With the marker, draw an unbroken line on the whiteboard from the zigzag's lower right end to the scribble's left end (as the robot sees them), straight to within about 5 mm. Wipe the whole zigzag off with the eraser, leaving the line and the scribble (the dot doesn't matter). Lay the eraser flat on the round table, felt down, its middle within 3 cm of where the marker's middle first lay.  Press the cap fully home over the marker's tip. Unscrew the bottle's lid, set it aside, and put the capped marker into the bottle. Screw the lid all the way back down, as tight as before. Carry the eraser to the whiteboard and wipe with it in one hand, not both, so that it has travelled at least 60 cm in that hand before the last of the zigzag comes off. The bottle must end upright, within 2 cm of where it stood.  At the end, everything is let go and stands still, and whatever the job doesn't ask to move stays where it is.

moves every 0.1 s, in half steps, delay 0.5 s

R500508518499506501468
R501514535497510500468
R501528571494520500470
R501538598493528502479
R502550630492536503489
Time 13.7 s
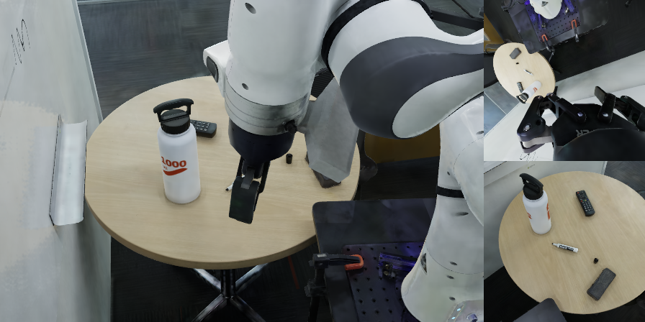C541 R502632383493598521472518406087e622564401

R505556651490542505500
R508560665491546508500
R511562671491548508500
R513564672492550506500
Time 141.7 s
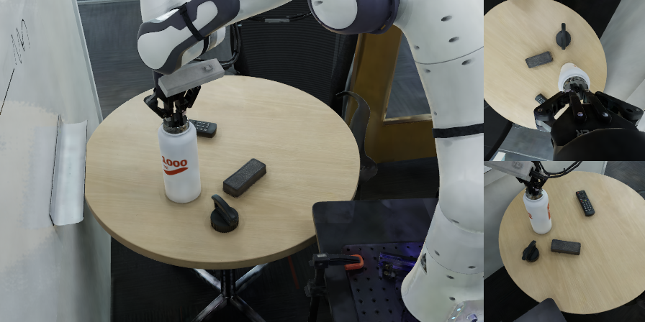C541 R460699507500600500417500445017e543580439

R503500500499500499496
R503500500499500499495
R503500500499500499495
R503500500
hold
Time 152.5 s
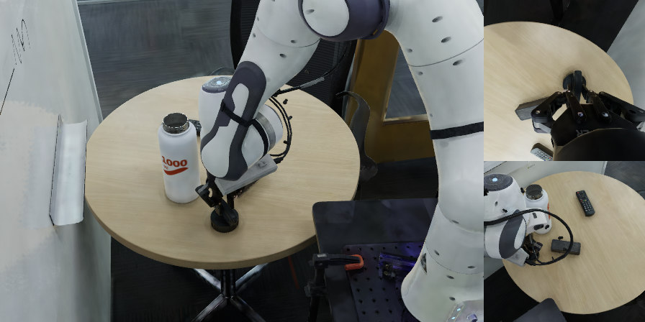C541 R487741480500600499417500444025e540584440

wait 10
R500480500
R500460500
R500424500500504500490
R503394500500506500490
R504358498501512499490
R507334495501516499490
R504316496501520499490
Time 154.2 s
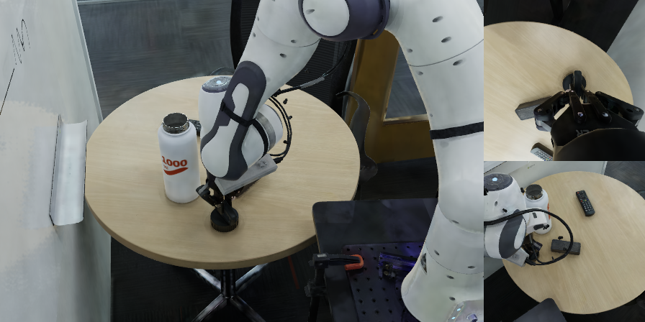C541 R487741480500600500417500444018e541583440

R501310499503522497490
R491312513503522497490
R480320528503524497490
R462330549504524496490
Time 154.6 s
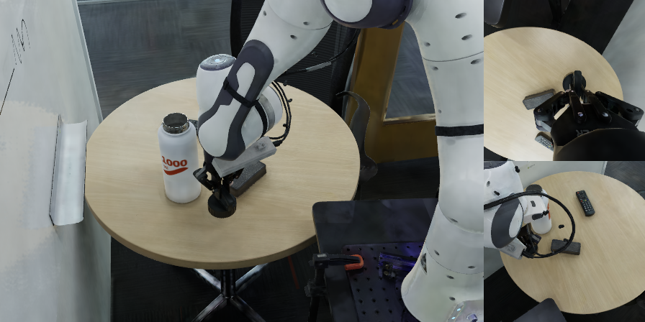C541 R486727482500600499416499446018e548575435

R444338566504524496490
R423360587505524494490
R407380602505524494490
R391430617505524494490
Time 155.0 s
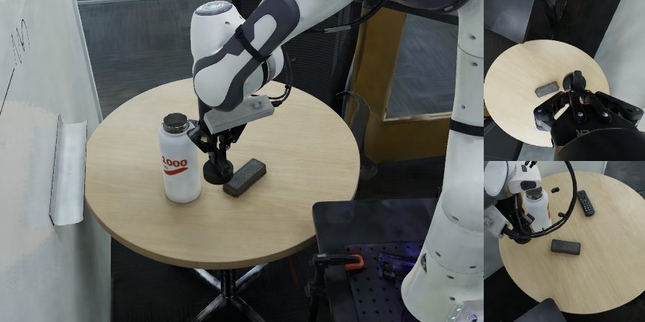C541 R485699481499600498412498453018e562565426

R379474630504524493490
R394532610502520491490
R417572587502516491490
R444590560501512493490
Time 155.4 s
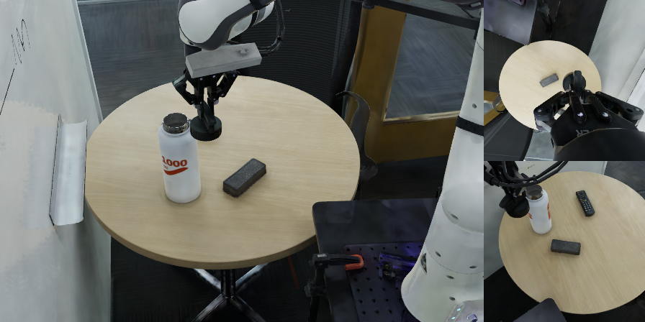C541 R478673488497600497408497462018e568562424

R463586539502510494490
R472564531503510497490
R476546527504510498490
R479532524504508501490
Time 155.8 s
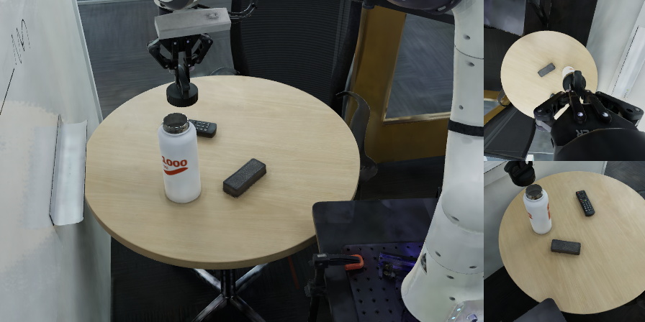C541 R464666502498600499405498469018e558567430

R479528524504508501490
R480528522504508501490
R483530522504508501490
R483532522504508501490
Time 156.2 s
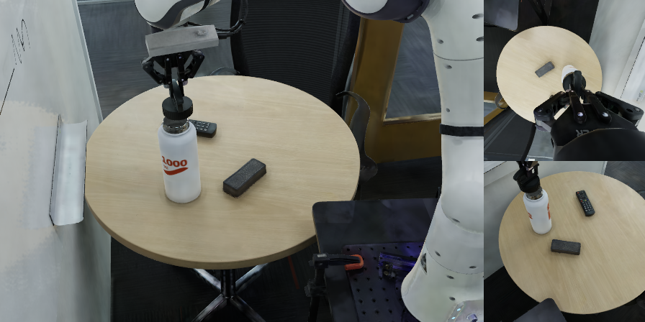C541 R462676504501600498405500470018e551572434

R483534522504508501490
R484536521504508501490
R484536518504506501490
R485536516503506500490
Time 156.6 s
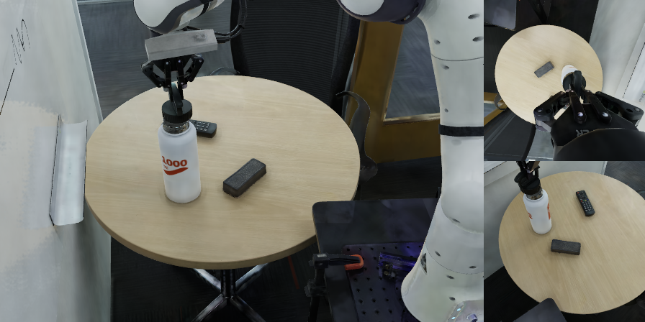C541 R462678505501600498404500471018e550573434

R487536515503506500490
R487534515504506501490
R488538513503506500490
R491544513503506500490
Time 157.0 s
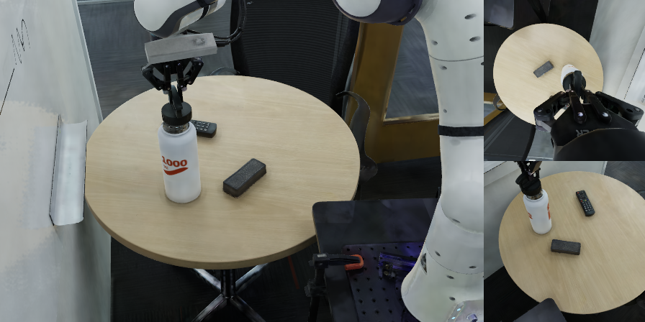C541 R461680505500600498404500471018e549574435

R492546512501506499490
R494550510501506499490
R493552507501506499490
R491544508501506499490
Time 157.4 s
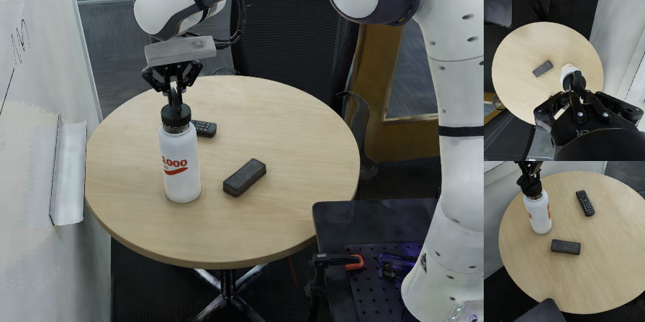C541 R461682506500600499404499471018e549574435

R489532509503506500490
R489524509503506500490
R489518509503506500490
R489518509503506500490
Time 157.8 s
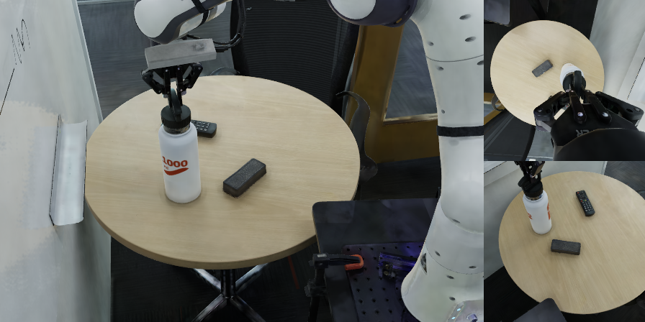C541 R461684506500600499404499471018e548575436

R489518509503506500490
R489518509
R493514507
R495514506
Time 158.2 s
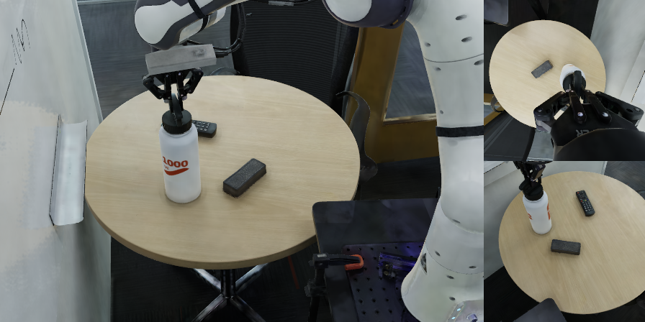C541 R461687506500600498404500472018e547576436

R496514504
R497518503
R497520503
R499520501501518499490
R499520501501536499490
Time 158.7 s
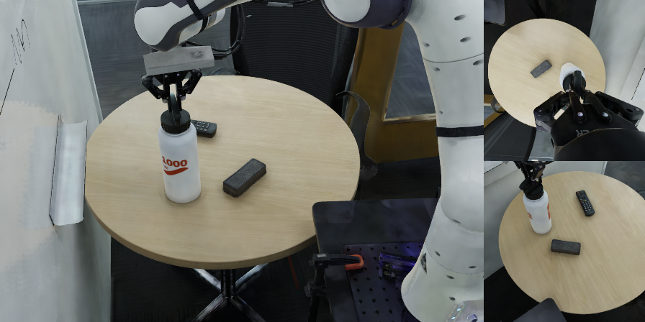C541 R460687507499600499403499474018e547576436

R500520500501558499490
R500518500500574497490
R501518499500584497490
R503518497500588497490
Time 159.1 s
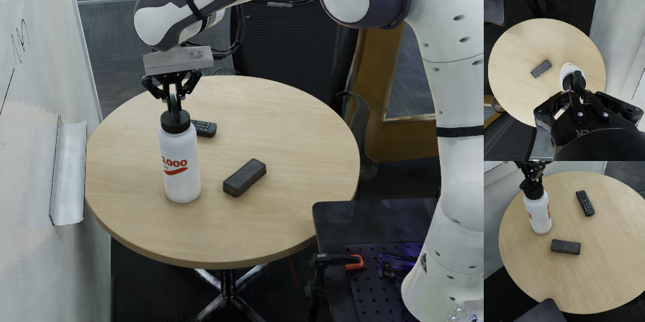C541 R460687507499600499403499477018e546576436

R503518497500590497490
R505518497500590497490
R505518497500590497490
R507518495500590497490
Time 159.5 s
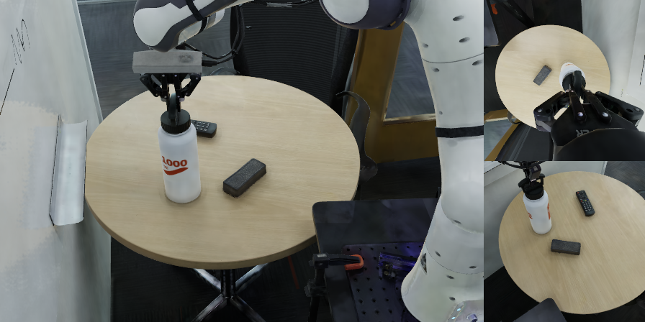C541 R460687507499600500400499505018e546577436

R508518494500590497490
R508518494499590499490
R509518492499582499490
R509518492499572499490
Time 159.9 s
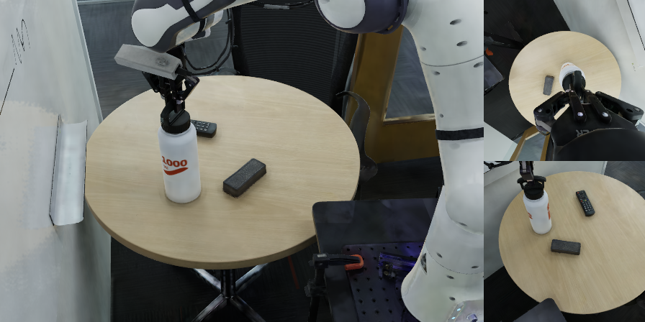C541 R459687507499600500416499554018e545577434

R509518492497558497490
R511518491497548497490
R511518491497538497490
R511518491498532496490
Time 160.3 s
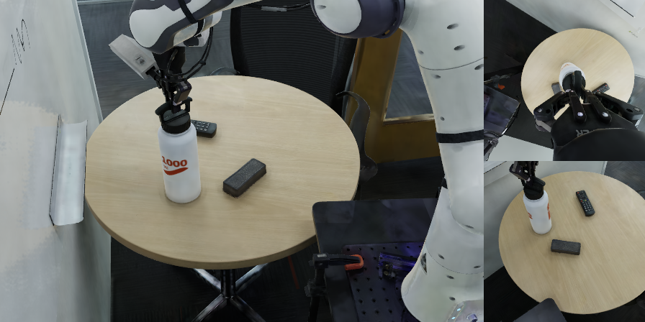C541 R459687507499600501444499583018e543577433

R511518491498520496490
R511518491498512496490
R511512491497506497490
R511504491
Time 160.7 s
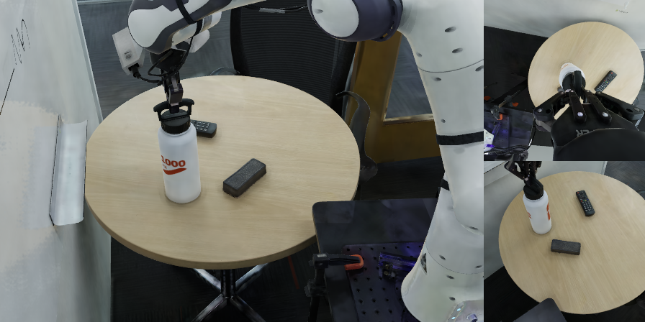C541 R459687507499600501473499596018e543577432

R512504492
R512504492
R511504491
R511504491
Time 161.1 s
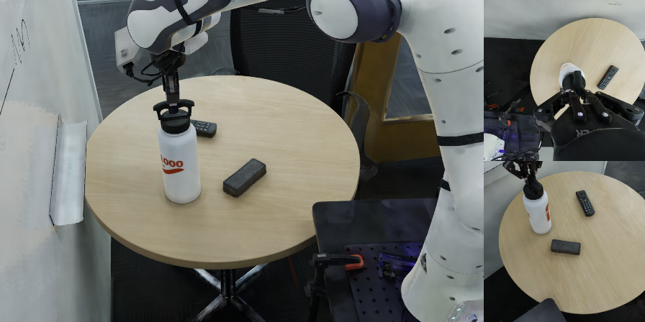C541 R459687507499600501481499598018e542577431

R512504492
R511504491
R511504491
R511504491
R509504492
R508504491
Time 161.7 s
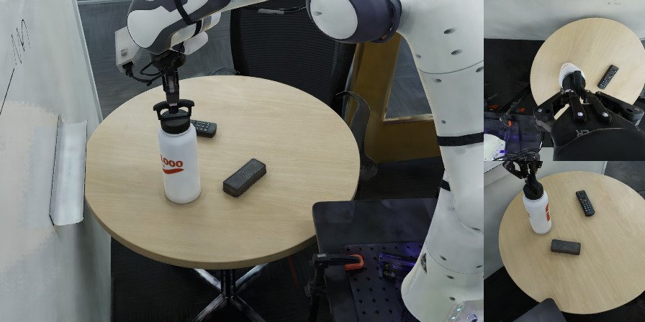C541 R459687507499600501482499598018e542577431

R508504491
R508504491497498497540
R508504491497498497540
R508504491497498497540
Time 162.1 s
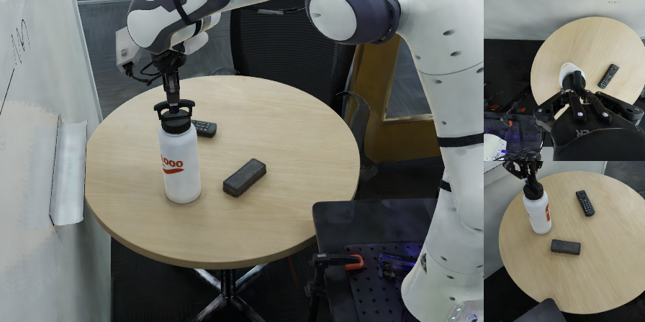C541 R459687507499600501483499598018e542577431

R500498497500498500534
R493488502501498501525
R492484503502498504517
R493484505502498504509
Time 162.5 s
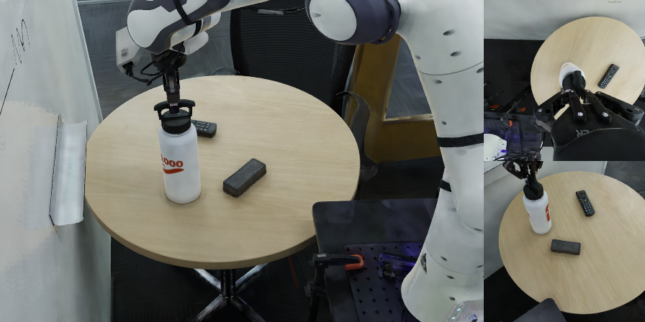C541 R460688507500600500483500598022e542577431

R495484506
R496486504
R497492503
R500498503
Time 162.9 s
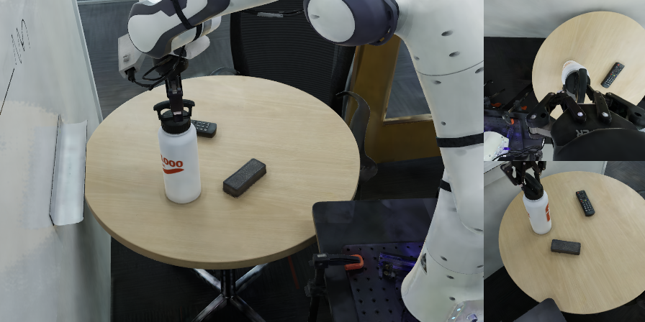C541 R461690506502600499483501598055e541578431

R500502503
R500504503
R500504503
R501504501
